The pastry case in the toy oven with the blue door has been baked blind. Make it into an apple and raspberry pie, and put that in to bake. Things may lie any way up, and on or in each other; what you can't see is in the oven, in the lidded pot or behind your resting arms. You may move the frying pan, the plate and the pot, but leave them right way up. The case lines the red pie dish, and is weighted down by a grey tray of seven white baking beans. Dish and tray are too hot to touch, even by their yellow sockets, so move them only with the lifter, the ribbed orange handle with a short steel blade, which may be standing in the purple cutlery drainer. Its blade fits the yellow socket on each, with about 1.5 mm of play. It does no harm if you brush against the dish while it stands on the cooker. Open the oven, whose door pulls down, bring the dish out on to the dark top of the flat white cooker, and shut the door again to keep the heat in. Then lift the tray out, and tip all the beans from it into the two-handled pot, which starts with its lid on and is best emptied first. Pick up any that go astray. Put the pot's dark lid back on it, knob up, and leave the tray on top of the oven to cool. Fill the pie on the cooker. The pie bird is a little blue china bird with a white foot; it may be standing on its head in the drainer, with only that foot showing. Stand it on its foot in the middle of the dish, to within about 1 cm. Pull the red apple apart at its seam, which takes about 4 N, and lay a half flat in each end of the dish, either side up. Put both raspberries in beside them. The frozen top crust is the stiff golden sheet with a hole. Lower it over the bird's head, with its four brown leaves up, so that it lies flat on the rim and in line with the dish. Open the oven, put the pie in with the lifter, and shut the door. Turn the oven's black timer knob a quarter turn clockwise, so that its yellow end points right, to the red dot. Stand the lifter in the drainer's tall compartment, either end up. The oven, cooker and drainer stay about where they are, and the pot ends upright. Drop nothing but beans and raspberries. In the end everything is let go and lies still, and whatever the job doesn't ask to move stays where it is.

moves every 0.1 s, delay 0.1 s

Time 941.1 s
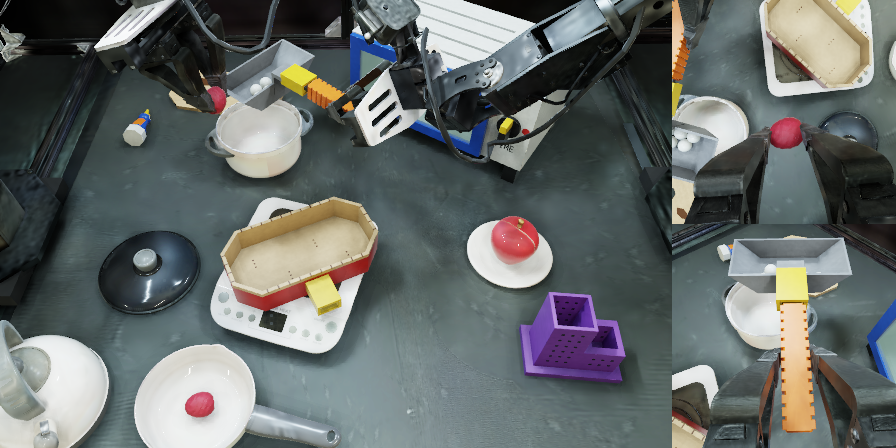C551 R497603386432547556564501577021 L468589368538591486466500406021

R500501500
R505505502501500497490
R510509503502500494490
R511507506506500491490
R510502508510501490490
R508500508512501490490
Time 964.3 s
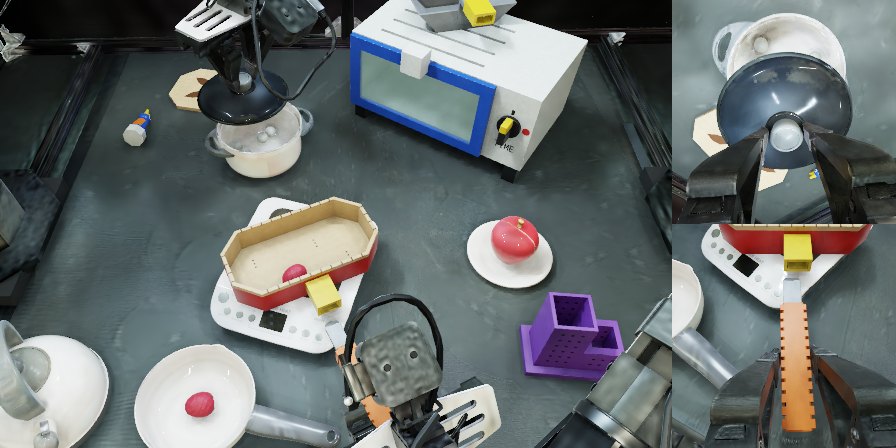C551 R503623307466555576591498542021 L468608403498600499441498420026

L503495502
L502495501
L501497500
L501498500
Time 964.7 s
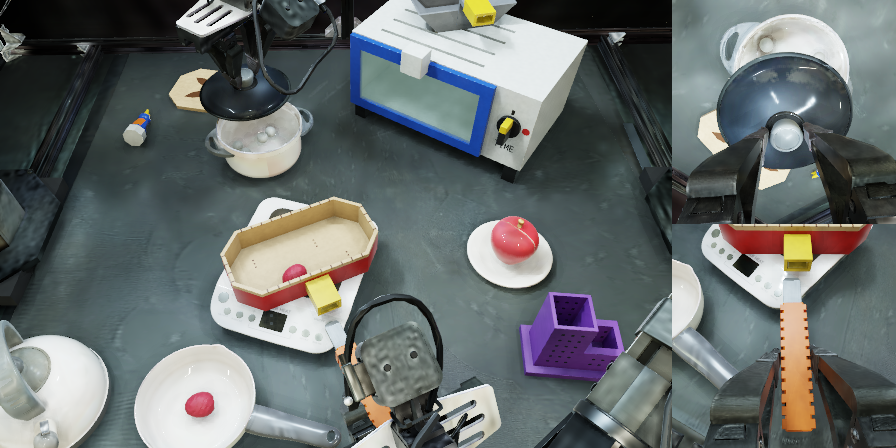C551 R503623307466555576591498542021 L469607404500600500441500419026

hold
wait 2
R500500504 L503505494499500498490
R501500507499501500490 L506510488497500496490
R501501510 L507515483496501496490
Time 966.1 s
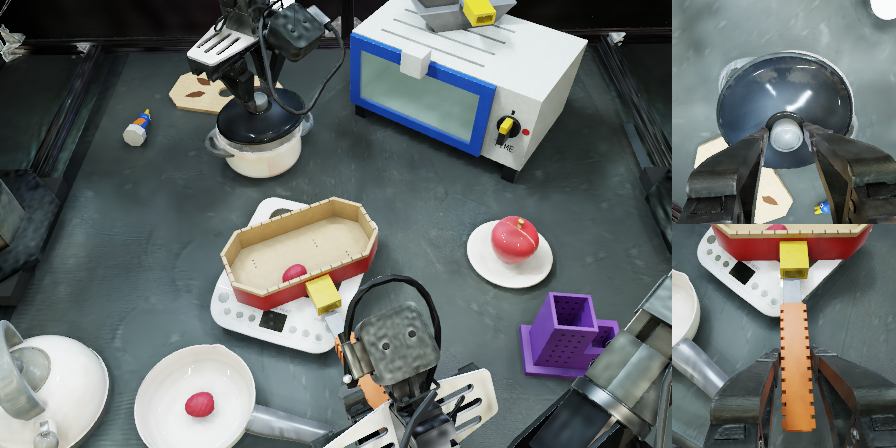C551 R503623309466557575591500541021 L473614399509600497442502419026

R501502502 L496508495
L496508495
L496508495
L497506495
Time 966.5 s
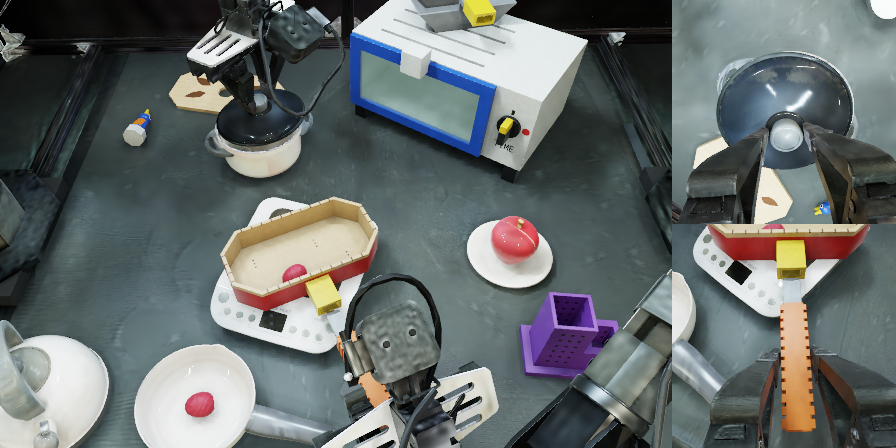C551 R503623310467557575591499541021 L473615399509600496442502419026

L498505497
L498505497499500501520
L498504498499500501520
L499501500500500501515
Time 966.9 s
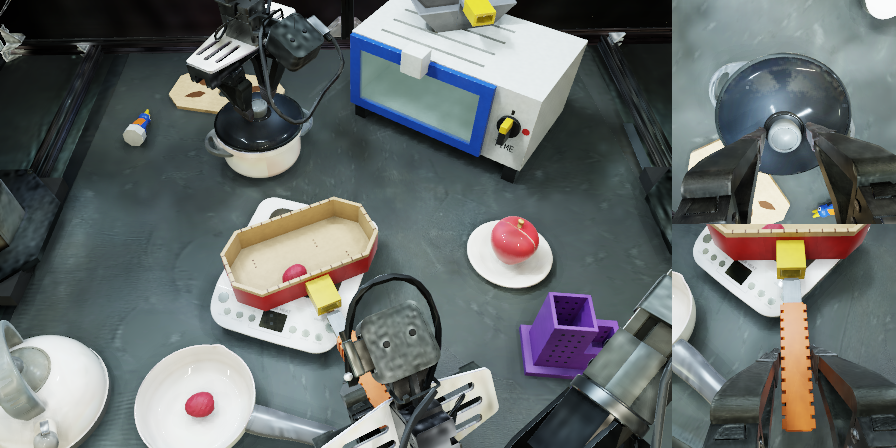C551 R503623310467557575591499541021 L472616398507600495441500419036

L499499502
L499500503
L501500503
L501499502
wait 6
L500492501
L500485501
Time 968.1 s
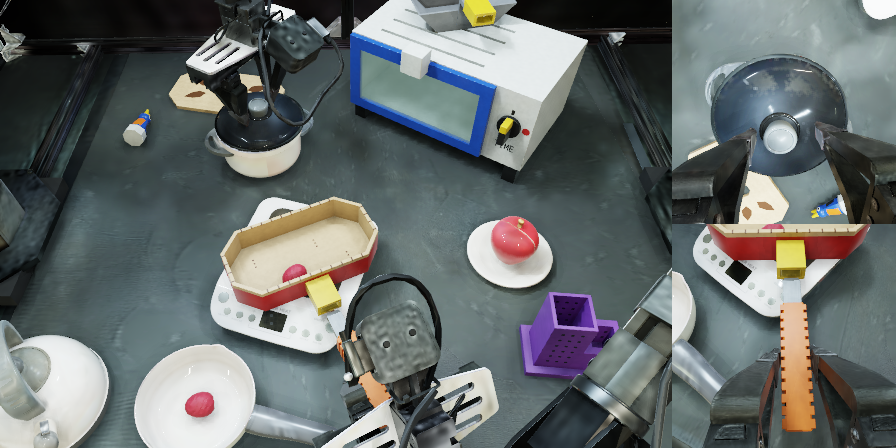C551 R503623310467557575591499541021 L472616397507600495440500420045

L501481502
L504481502
L505480503501499497500
L505480503501499497500
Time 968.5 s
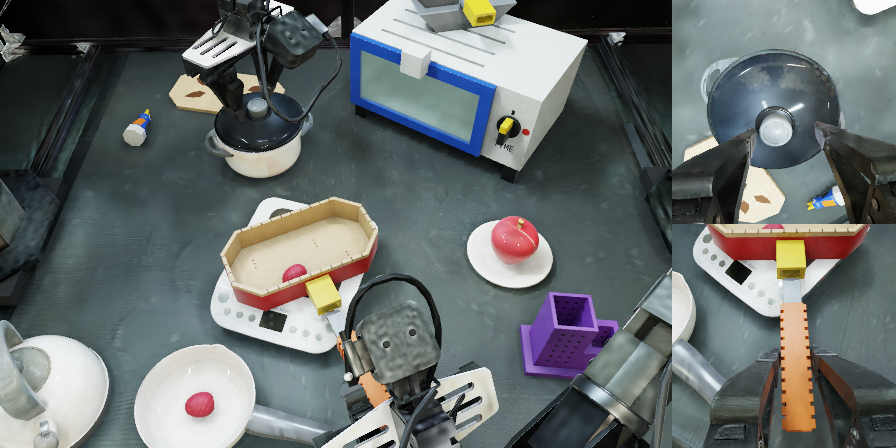C551 R503623310467557575591499541021 L471614397504600494440497420045

L505479503501499497500
L505480503502499496500
L505480503502499496500
L505479503501499496500
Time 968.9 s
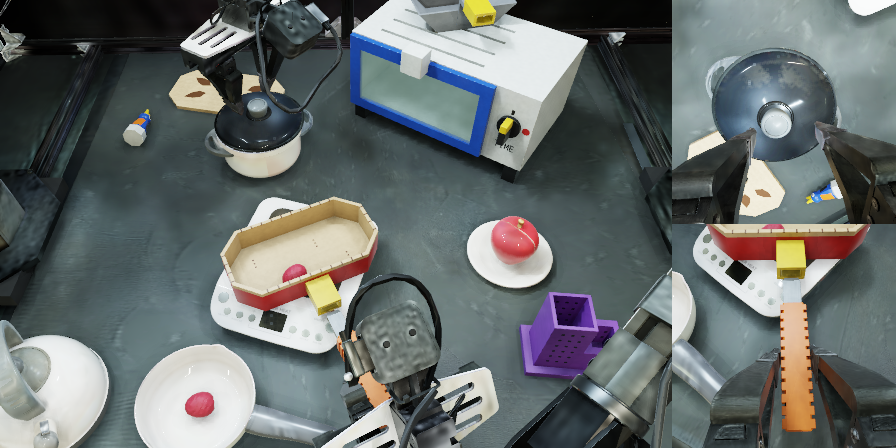C551 R503623310467557575591499541021 L471611397504600494440498420045

L505482502501499497500
L504486502501499497500
L504488502501499497500
L504489503501499497500
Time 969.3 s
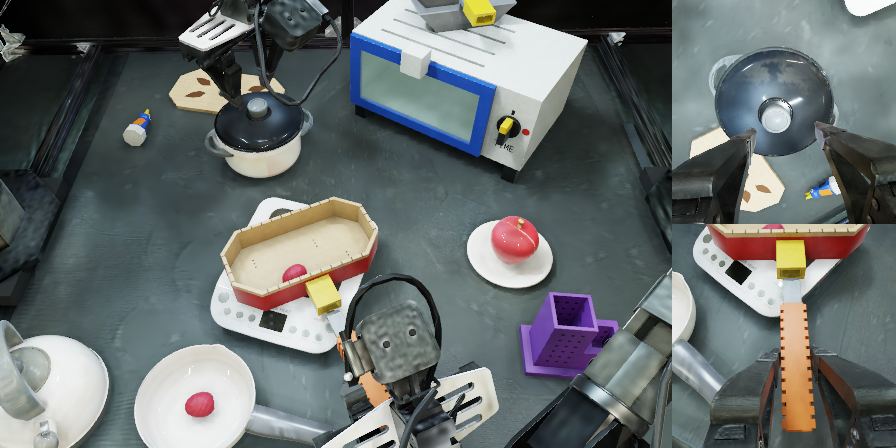C551 R503623310467557575591499541021 L471609397504600494440498420045

L504489502501499497500
L505489503502499497500
L503492502
L501495501
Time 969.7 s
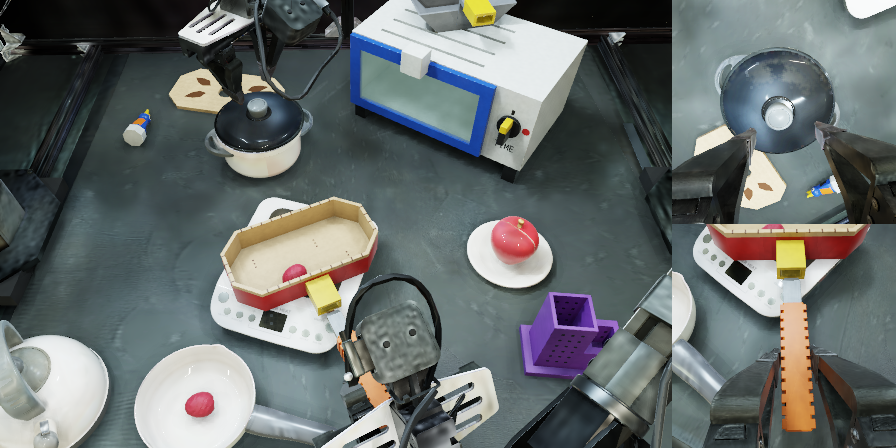C551 R503623310467557575591499541021 L472607398506600495441499420045

L501497500
hold
hold
hold
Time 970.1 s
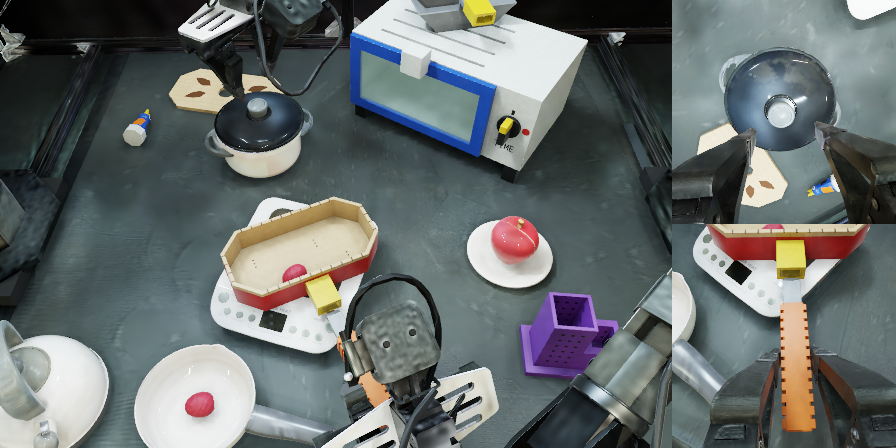C551 R503623310467557575591499541021 L472606398506600496441500419045

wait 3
R500500502
R499500503
R499500503
R500500502
R500499503
R499499505
R498499507
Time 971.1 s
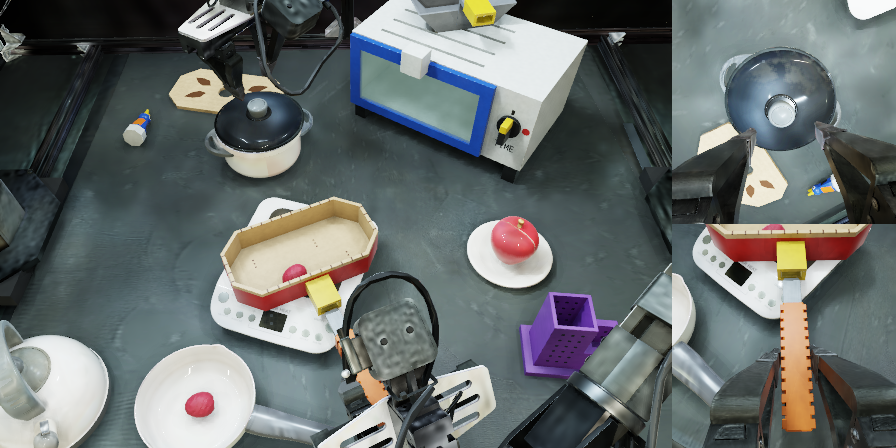C551 R503623311467557575591499541021 L472606398507600496441500419045

R498498507
R497497507
R498496506
R497496507
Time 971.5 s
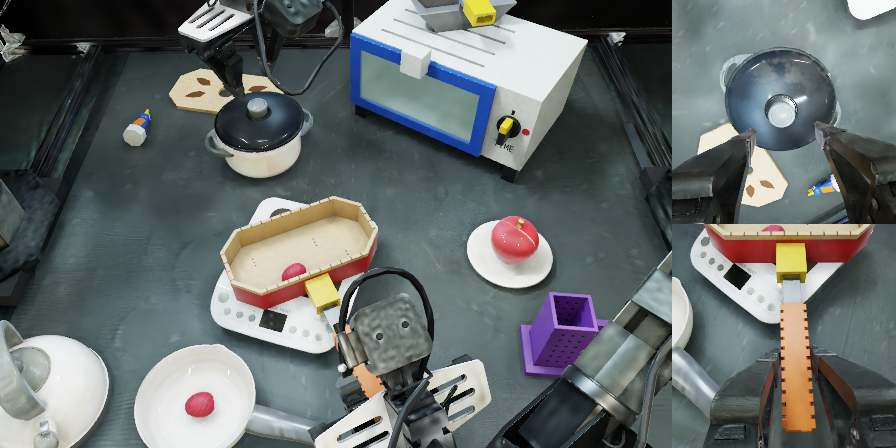C551 R502624312467557575591499541021 L472606398507600496441500419045

R497496508
R498498507
R499498505
R500498504
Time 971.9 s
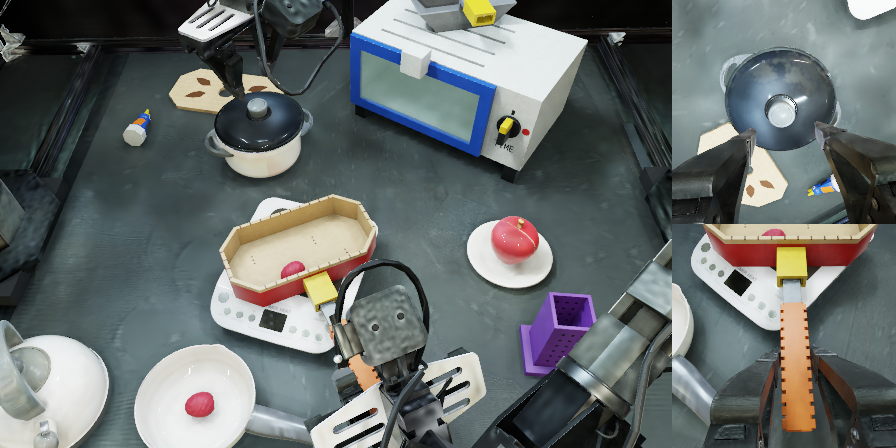C551 R501623314467557575591499541021 L472606398507600496441500419045

R501498503
R500497502
R500498502
hold
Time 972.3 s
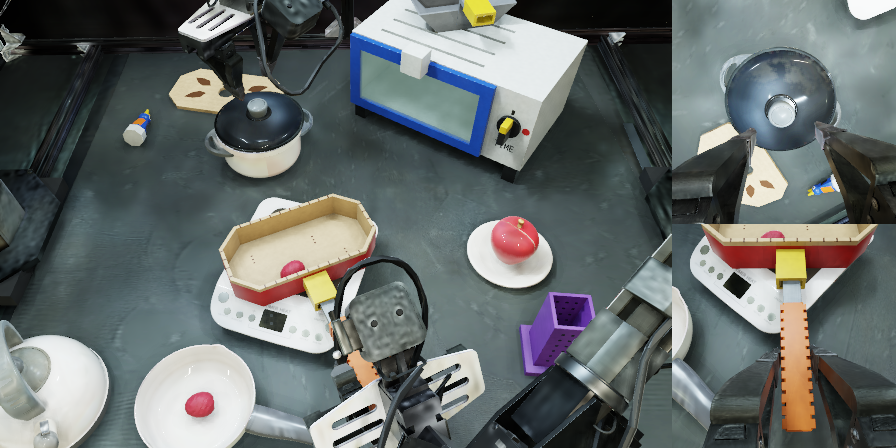C551 R501623315467557575591499541021 L472606398507600496441500419045

hold
R501499498
R500499498
R500499498
hold
hold
R500499498
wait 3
R498499503 L499500489499502499500
R497499507 L498499478499503499500
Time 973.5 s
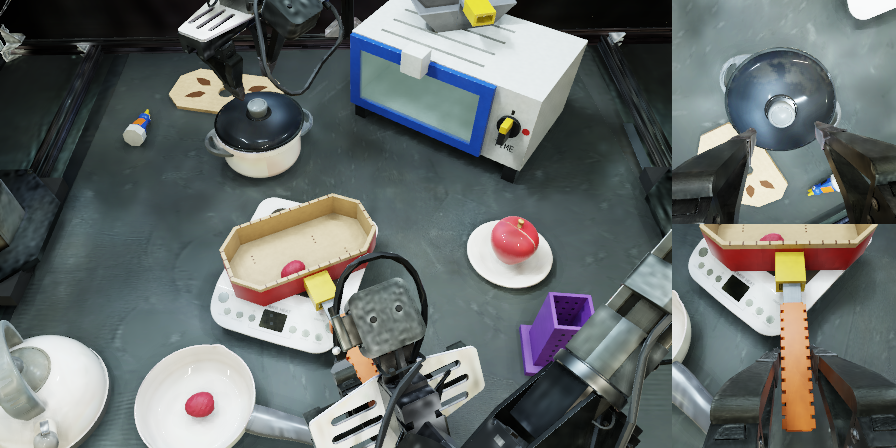C551 R501623315467557576591499540021 L472606398507600496441501419045

R496499508 L496500466498504499500
R495500511501500499490 L494501459498505499500
R495499513 L493502457498506499500
R496500511 L494502470498504500500
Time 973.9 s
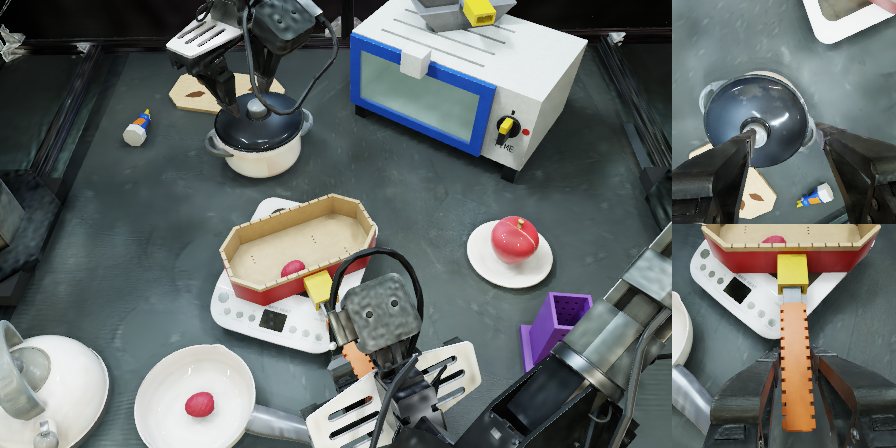C551 R500623316467557575591499541021 L472605386509599494437501423045

R496501510 L494504471498504500493
R497500509 L492505467498503500493
R496500511 L492505459498505500495
R497500510 L494505469499504500500
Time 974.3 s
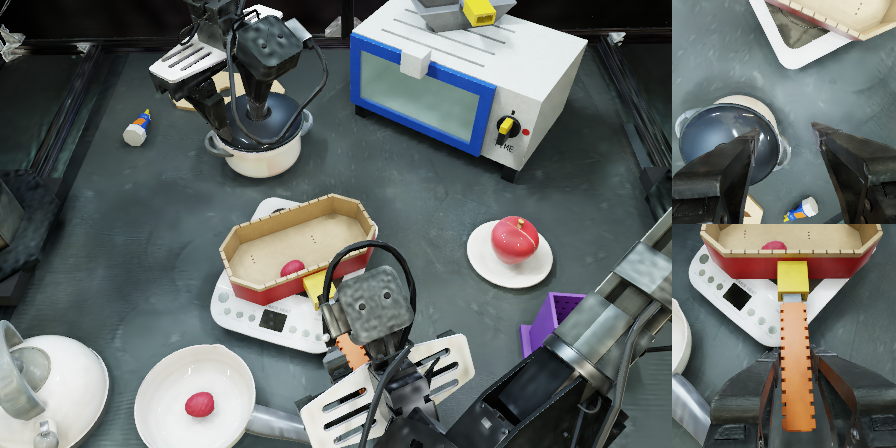C551 R499623318467557575591499541021 L471605375511599491433501426039

R498500508 L493507470499504501500
R499500506 L493508468498504500500
R498500505 L492509459498506500500
R498500504 L494508469499504500500
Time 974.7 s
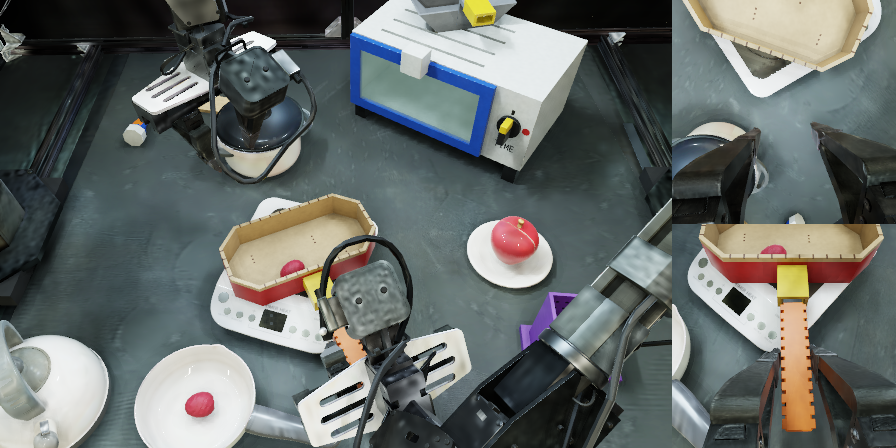C551 R499623319467557575591499541021 L470606363512599489429500429038

R498499505 L493509470499504501500
R499500504 L493510468498504500500
R499500503 L493511461498505500500
L494510470499504501500
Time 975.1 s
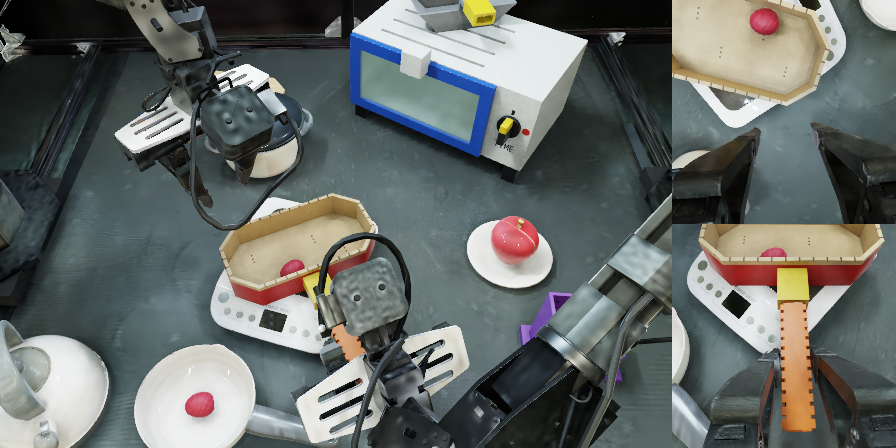C551 R499623319467557576591498541021 L469607351513598486425500433038

R500500501500501500520 L494511471499504501500
R500500500500500500520 L493514469499504501500
R501500500500500500517 L492515462499505500500
L493514471499504501500
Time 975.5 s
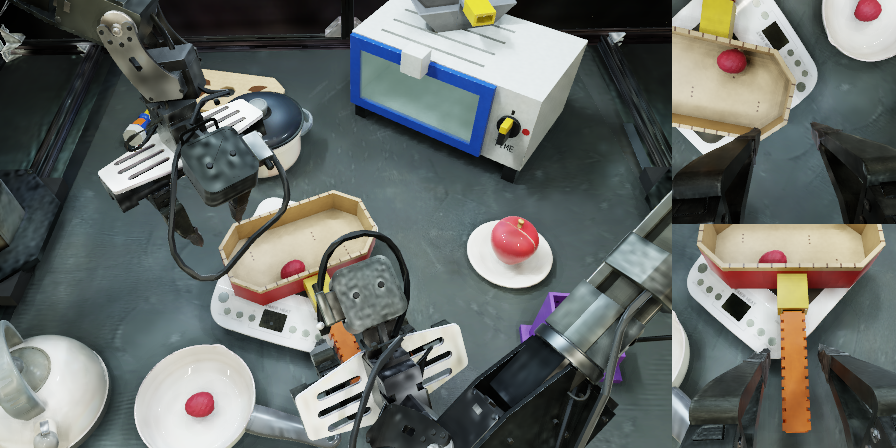C551 R498622320467557576591499541038 L468609339514598484422501437038

R501502499 L493516472499504501500
L493518470499504501500
L492519463499505501500
L493516473500504502500
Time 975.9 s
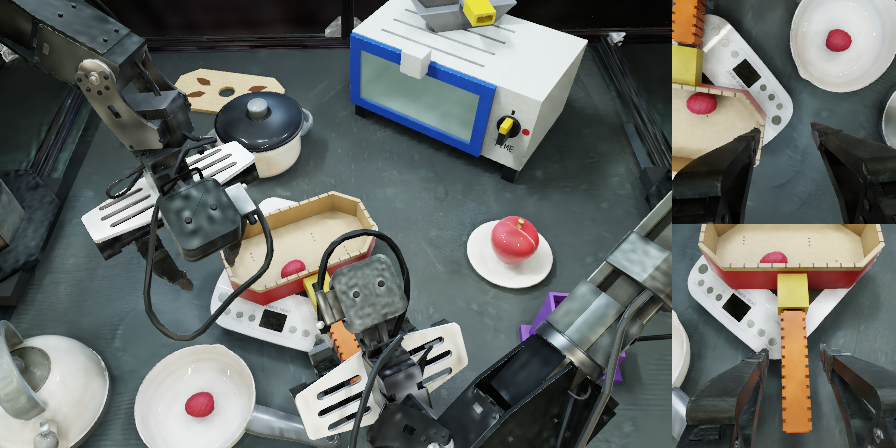C551 R498622320467557576591499541039 L467612327515597481419501441038

L493517474500504502500
L494519471500503501500
L494521463499505500500
L495515474500504500500
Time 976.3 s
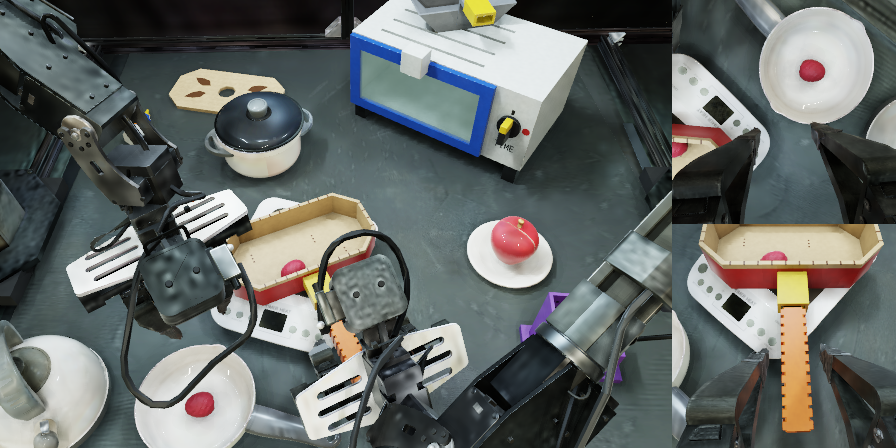C551 R498622320467557576591499541039 L465616316514597479416500445038

L496514480500503501500
L497514480500502501500
R503494492 L499512485
R507488483 L500508492
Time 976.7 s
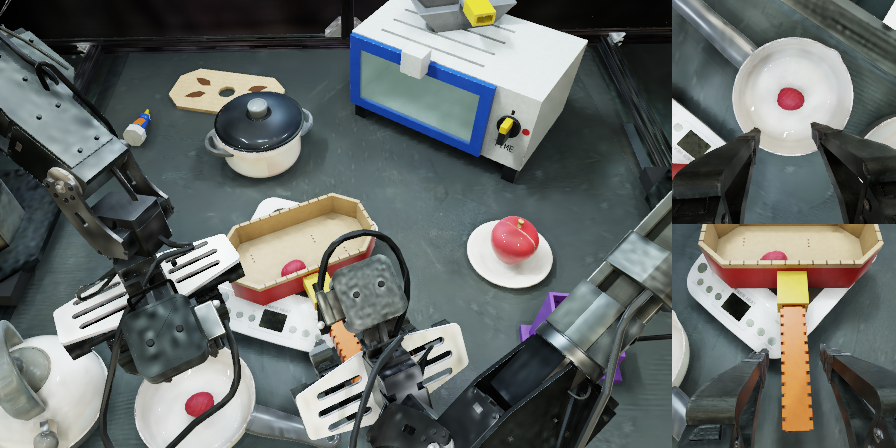C551 R499623320468557576591498540039 L464620308513597478414500449038

R512476481501505500500 L501504499
R517466479500508501500 L501504501
R515470484500508501500 L501504500
R516472497500512501500 L501503501
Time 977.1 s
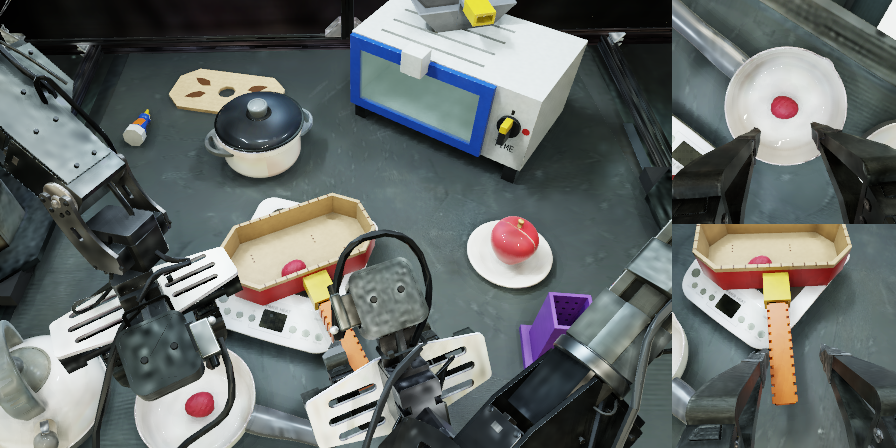C551 R503616316474556579594497534039 L463621306513597477414499449038

R518472507501517501500 L501502501
R521475513501521502524
R521479517501523502524
R520486519501523502514
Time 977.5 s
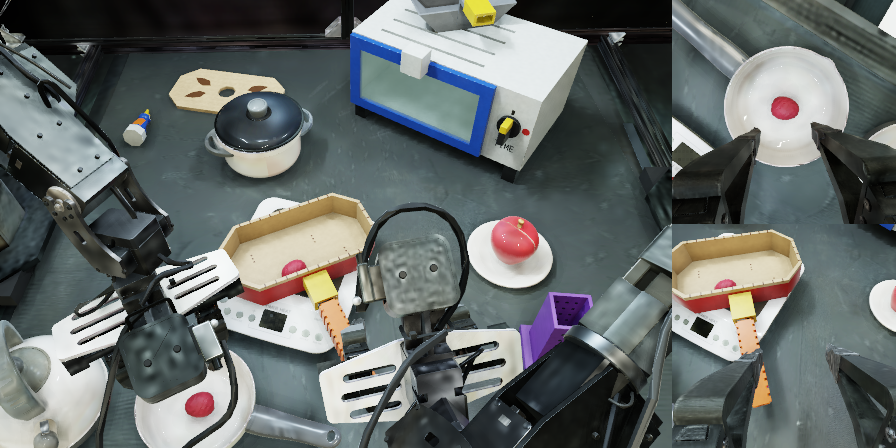C551 R511609318490554583599496515055 L463621306512597478414499449038

R521491519502523501500
R521497519502523501500
R521501518501523501500
R522507519502523501500
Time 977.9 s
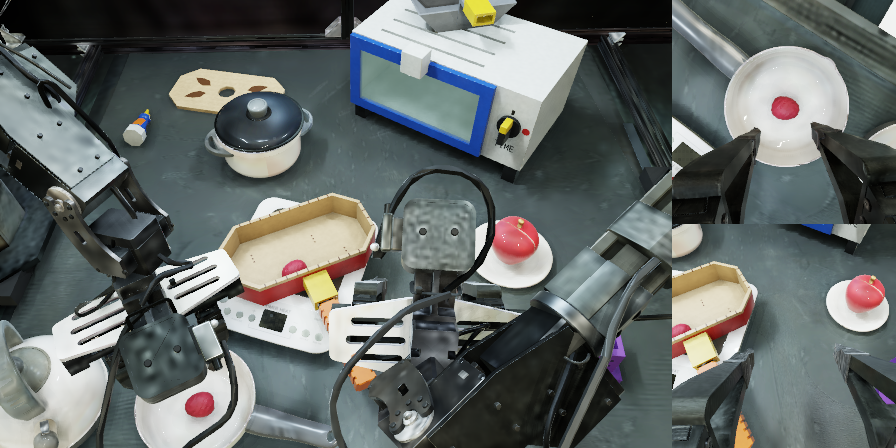C551 R518607325512552584599497487062 L463621306512597478414499449038

R523511519502523500500
R524515519502523499500
R524517519502523499500
R525519519503523498500
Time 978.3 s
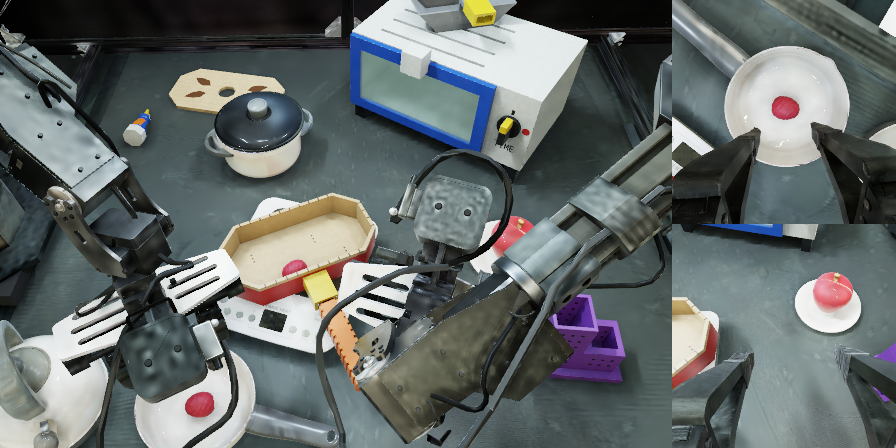C551 R526610332534552579592499461062 L463621306512597478414499449038

R524519518503522498500
R518516512502515498500
R515514510501513497500
R515514509501512498500
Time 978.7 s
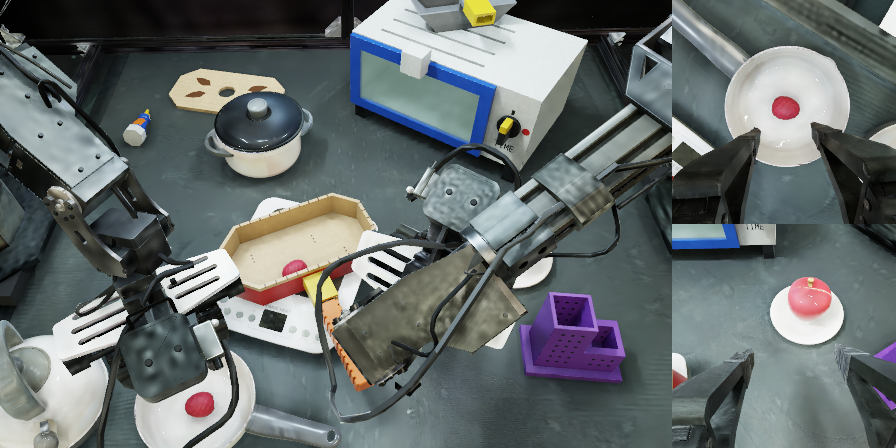C551 R532614338551550570581500441062 L463621306512597478414499449038

R514514510502512498500
R512512509502511498500
R511509507501509498500
R510509506501508498500
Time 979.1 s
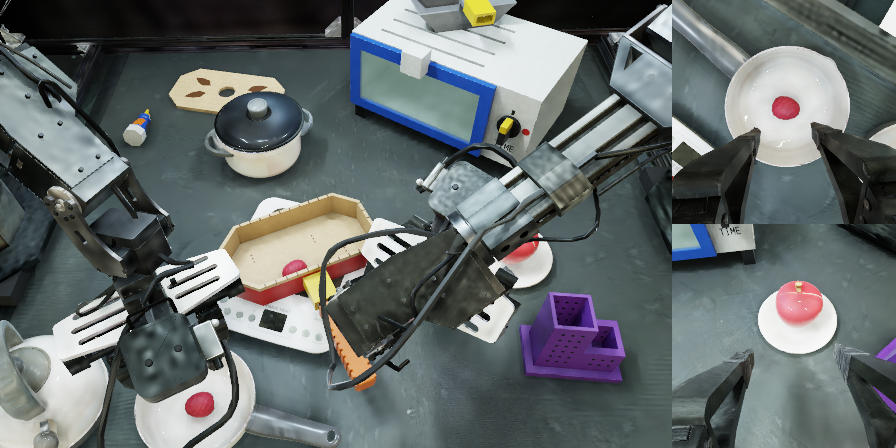C551 R536617341559550563573501431062 L464621306512597478414499449038

R509509506501507498500
R509507505501507498500
R509507505501507498500
R507506504501506498500
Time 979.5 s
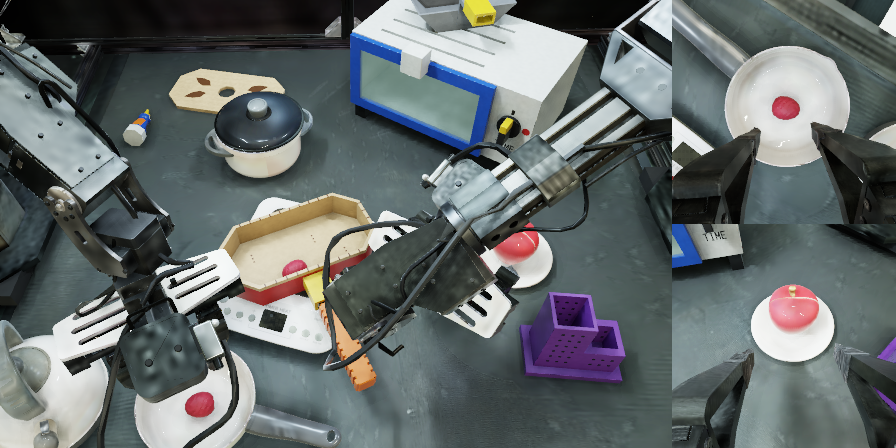C551 R538619343564549559567501426062 L464621306512597478414499449038

R505504503501504499500
R504504502
R503503501
R502502500
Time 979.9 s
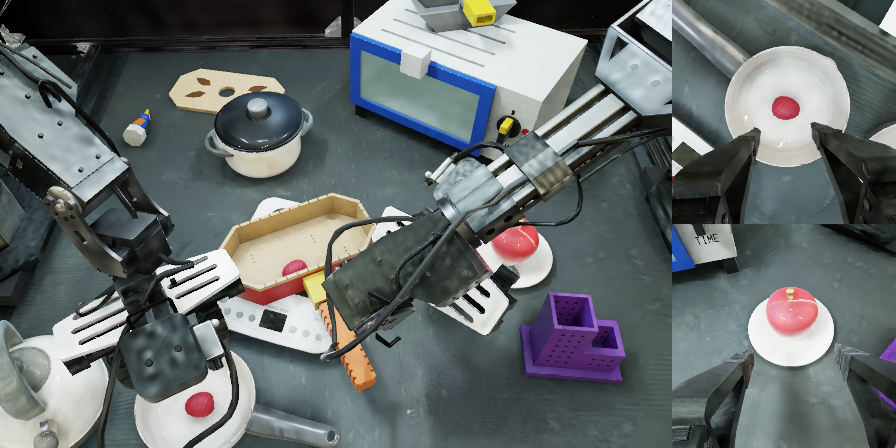C551 R539620344566549557565501424062 L464621306512597478414499449038

R502502500
R502502500
R502502501
hold
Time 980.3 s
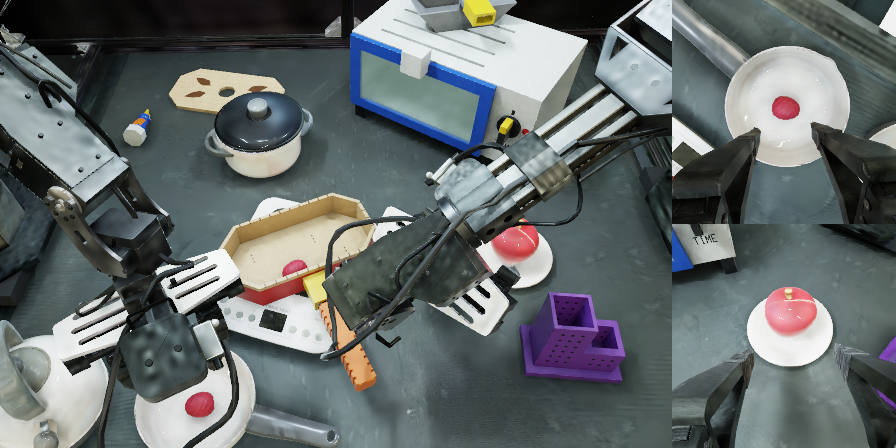C551 R540620343567549556564501423062 L464621306512597478414499449038

hold
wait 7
R504504503497499496500 L500508498
R508507506493498492500 L500517495500501499500
R511511510489497488500 L501523494
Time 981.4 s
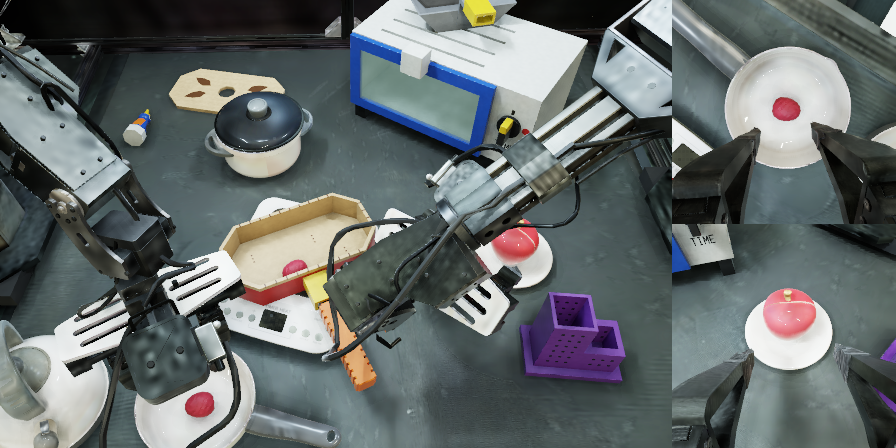C551 R541621344568547556564498423062 L464622306513597478414500449038

R513513512488496486500 L499526494
R515513513490497489500 L498525495
R516512512493498492500 L497523496
R515510511496499496500 L496515498
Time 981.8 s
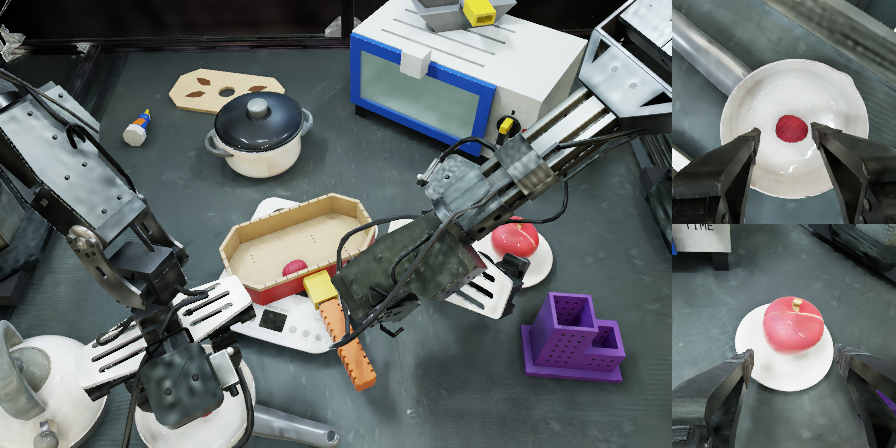C551 R546625348573543553565480427062 L466630304514596477414500448038

R513508510498499498500 L495508499
R507504506 L496504499
R502500502 L496504501
R499497500 L495503500
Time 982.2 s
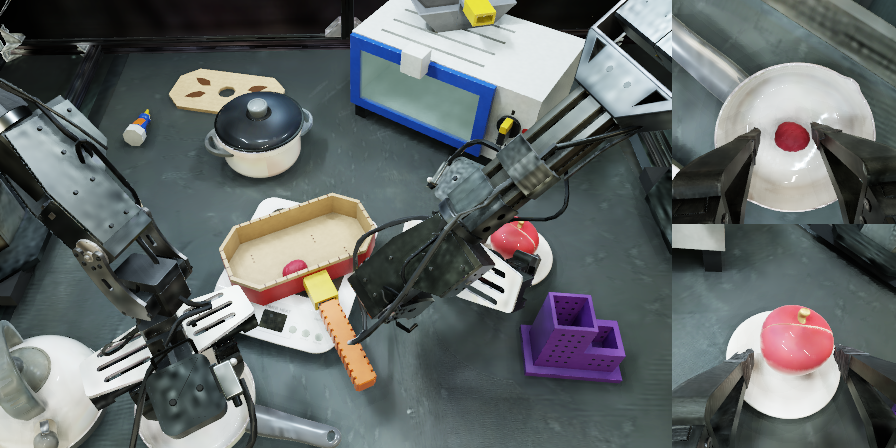C551 R550629351574541553565476428062 L466632304514596477414500448038

R498496500 L495503501
R498496500 L497502500500501501474
R498497500 L497501500500501501474
R498497500 L499501501500500500484
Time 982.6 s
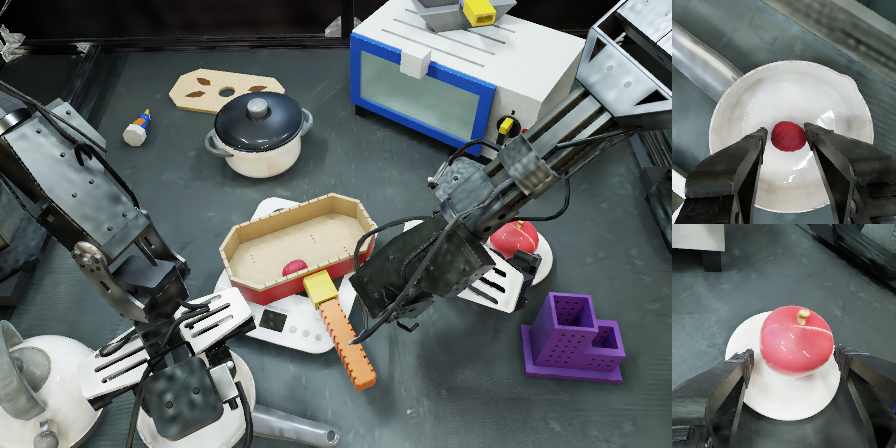C551 R550629351574541553565476428062 L465633304513596477414500449024

R498497500 L499501501500500500492
R499498500 L500500501500500500492
L500500500500500500492
R500500499499500501478
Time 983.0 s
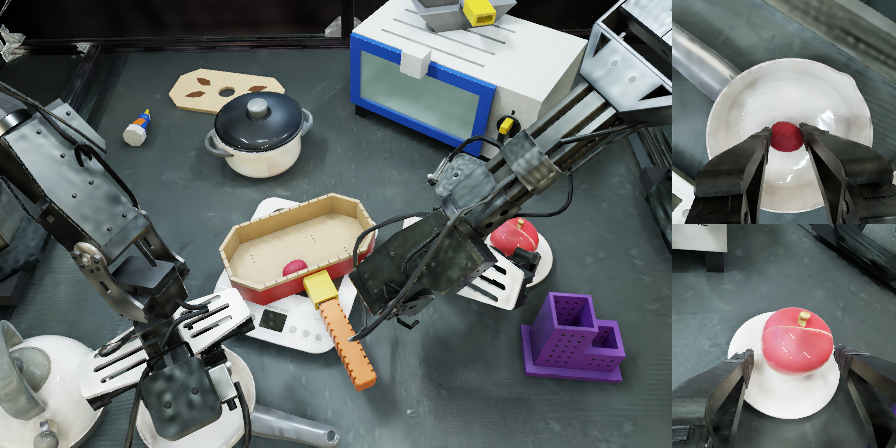C551 R550628351574542553565476428062 L465633304513597477414500450020

R500500499499500501478
R500501500500500500486
R500500500500500500489
R500500500500500500489
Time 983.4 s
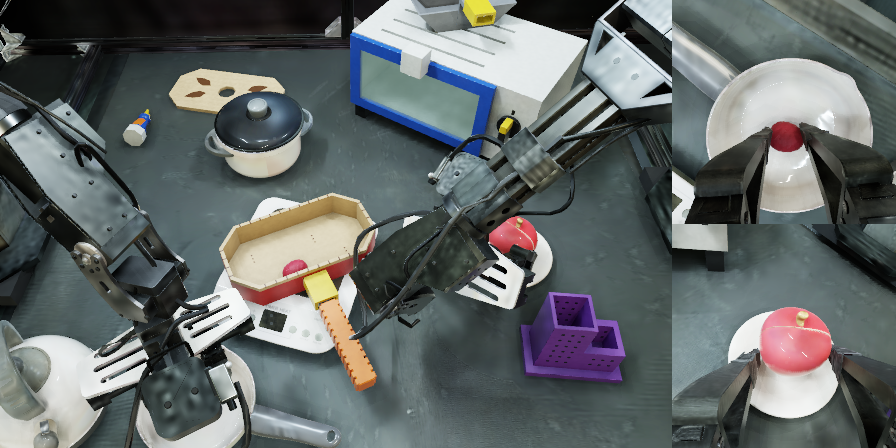C551 R549628351573543553566476429053 L465633304513597477414500450020

R500500500500500500489
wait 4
R500493499 L500488500
R500485500 L500477500
R500480500 L503464502
R501481500 L507456504499501498490
R500485500 L508460505
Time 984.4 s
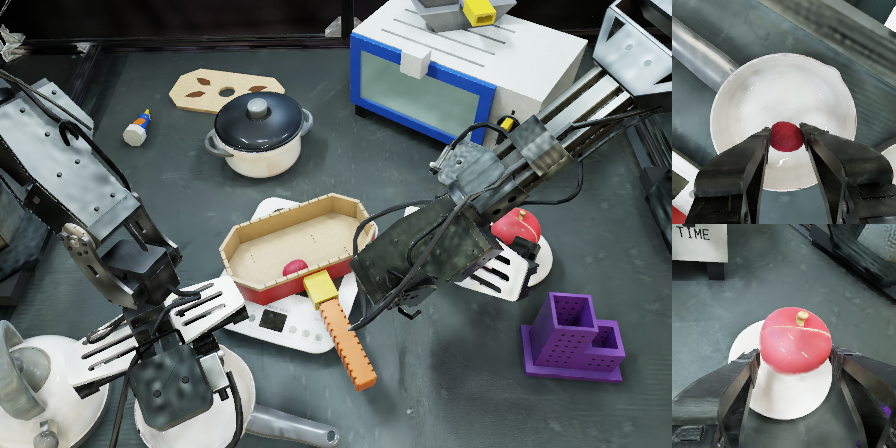C551 R549624351573543553566476429053 L463626304511597478413499451020

R501491501 L513468517499501497490
R500496501 L517473527500503496490
L521474534500503496490
L516480524499501497490
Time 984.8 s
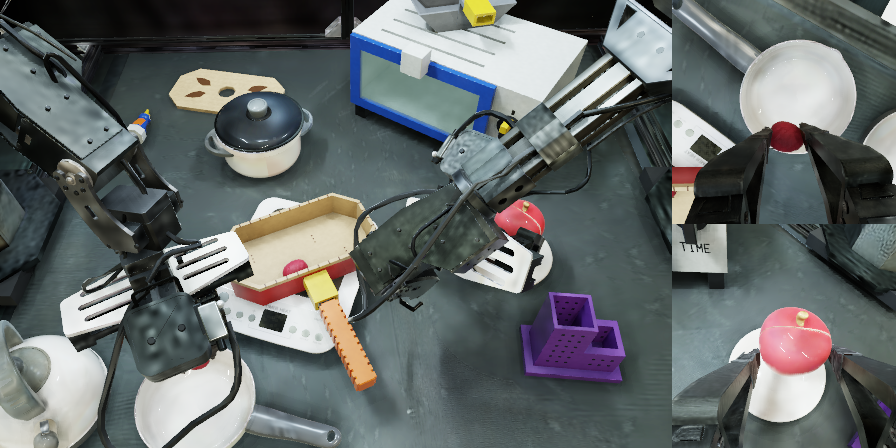C551 R549621351573543553566476429053 L466617311512597478411501454020

L515482525499501497490
L517482528500503497490
L520480535500503497490
L516484527
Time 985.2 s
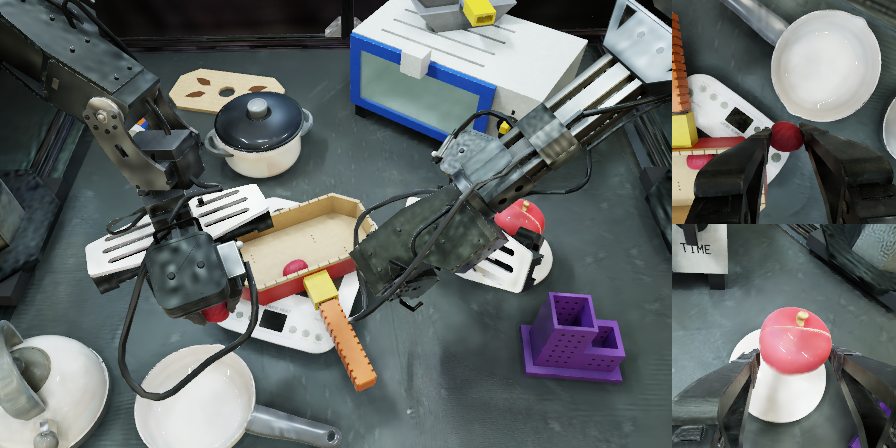C551 R549621351573543553566476429053 L471612320513597478409503458020

L515487526500502499490
L517488530500504499490
L519488538500504500490
L514493529
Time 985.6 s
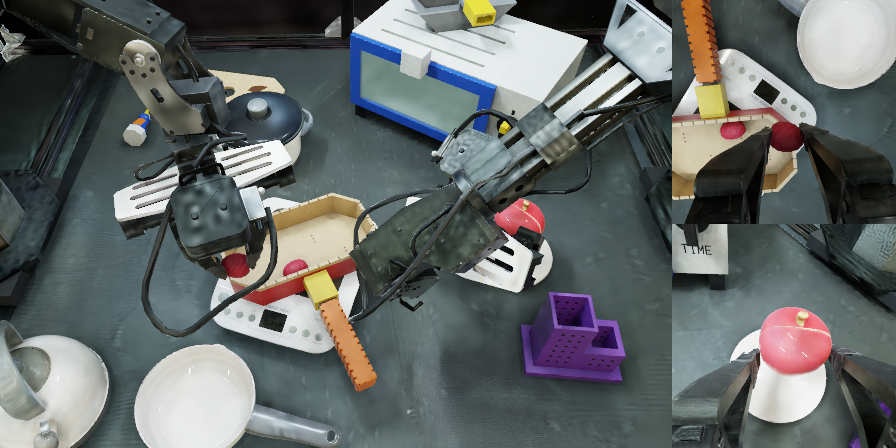C551 R549621351573543553566476429053 L475609331513597478407504463020

L512496527499502501490
L512498524499504501490
L513498527499504501490
L513497525499502501490
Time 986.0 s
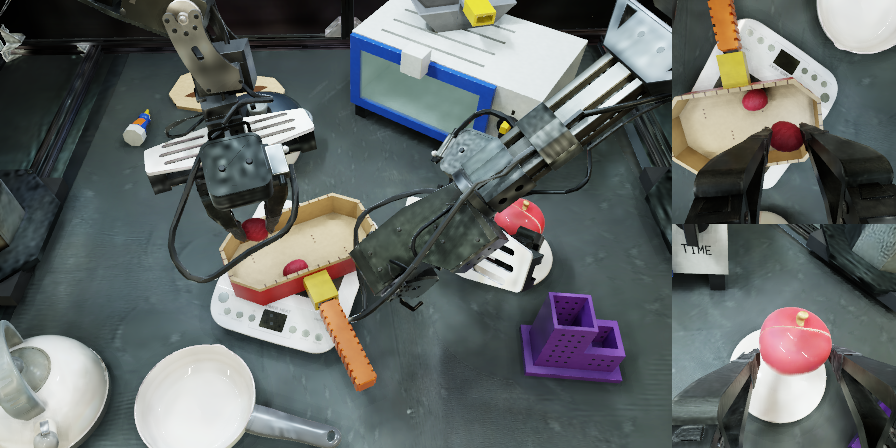C551 R549621351573543553566476429053 L479608340510597477405502468020

L510498520500502501490
L508498512
L507499510500501500490
L506499510499501500490
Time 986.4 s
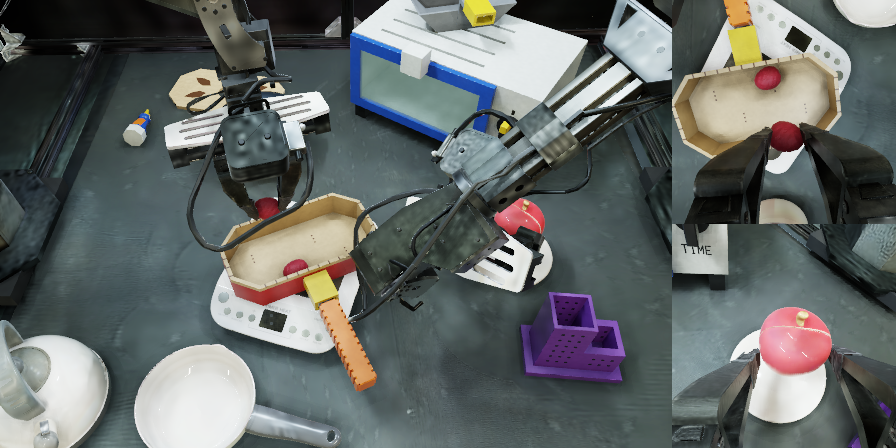C551 R549621351573543553566476429053 L481608346508597477404501471020

L506499510
L506499510499501500490
L506499509
L506499509499501500490
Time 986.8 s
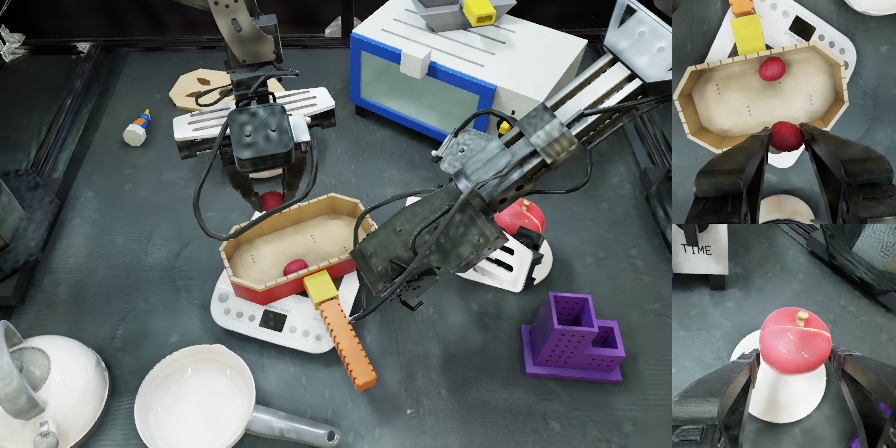C551 R549621351573543553566476429053 L482609349507597476404500473020

L506498507
L505497505
L505497503
L503497502
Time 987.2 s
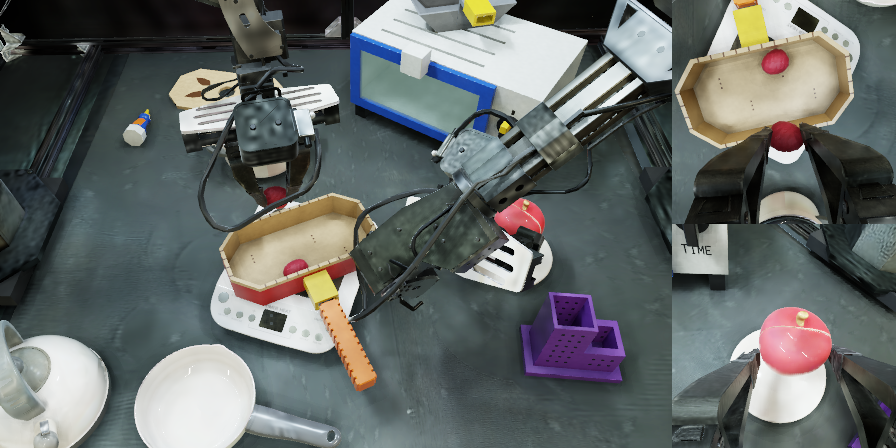C551 R549621351573543553566476429053 L482609351506597476403500474020

L503497502
L503497502
L503497502
L503498501
L502499500
hold
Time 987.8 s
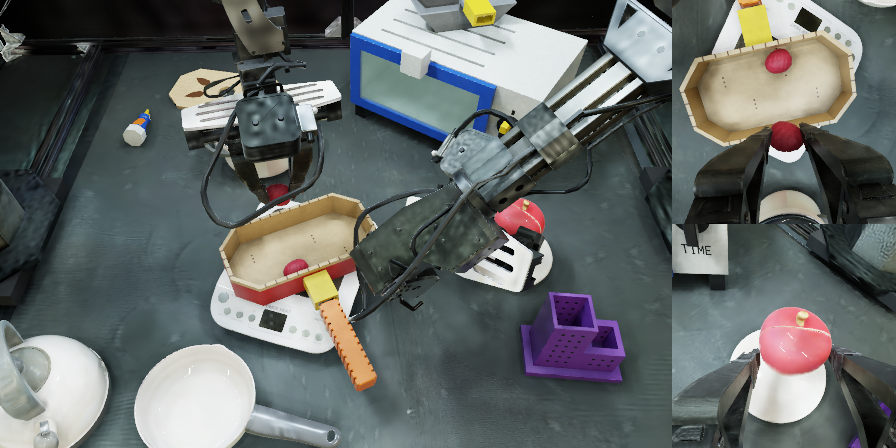C551 R549621351573543553566476429053 L483608352507597475404500473020

hold
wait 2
L499507498
L497515496
L495522494
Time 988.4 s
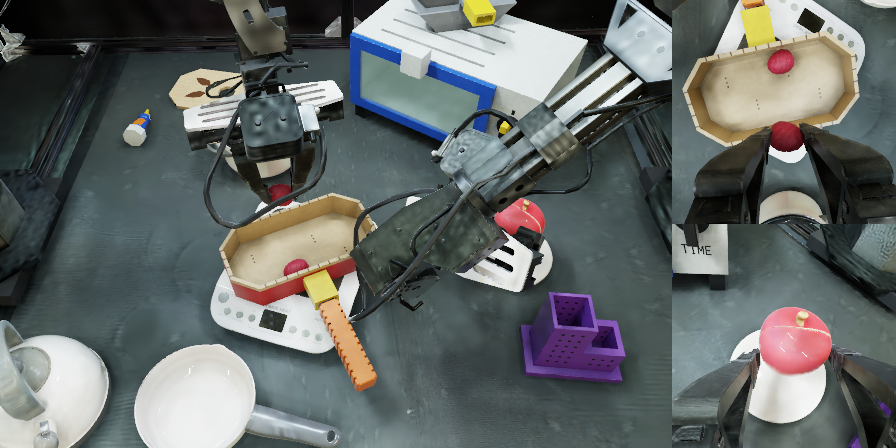C551 R549621351573543553566476429053 L484609352508597475404501473020

L492527493
L493526493
L494523494
L494519495
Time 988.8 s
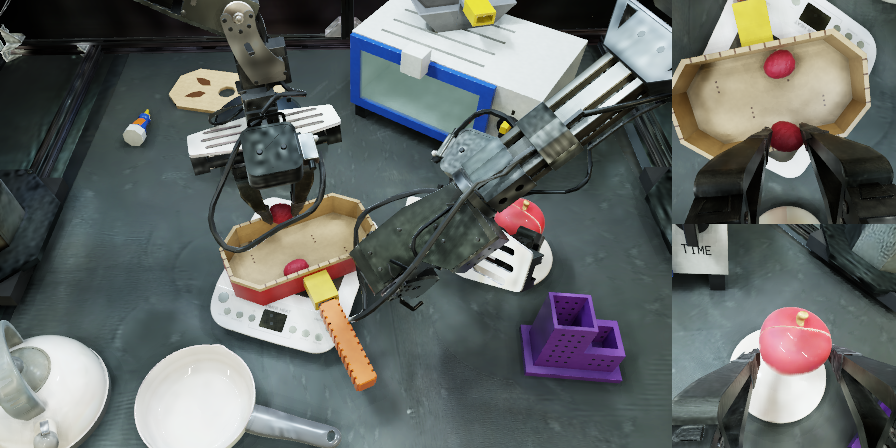C551 R549621351573543553566476429053 L483616351508597475404501472020

L495517496
L495512496
L495507497
L494505497
